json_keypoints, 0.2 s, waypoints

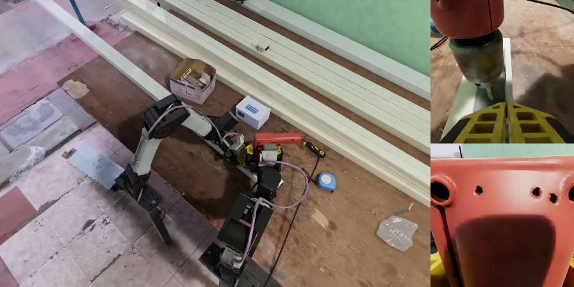R 374 -69 197, 75 66 -1, 66 -75 0, 74. L 343 -28 59, -3 -92 -38, -100 3 1, 2. Camera -152 -299 1107, 40 34 -85, 65 -76 0
{"right": {"points": [284.0, -148.1, 197.5, 343.2, -33.7, 196.4, 405.1, -104.2, 196.8]}, "left": {"points": [346.1, 83.2, 104.8, 331.9, -27.4, 59.2, 353.6, -27.9, 58.9]}}

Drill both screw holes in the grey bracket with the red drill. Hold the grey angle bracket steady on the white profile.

{"right": {"points": [278.1, -149.1, 190.8, 351.8, -50.8, 190.7, 386.1, -90.5, 190.8]}, "left": {"points": [346.2, 83.3, 104.7, 332.8, -27.3, 59.0, 352.8, -27.8, 58.8]}}
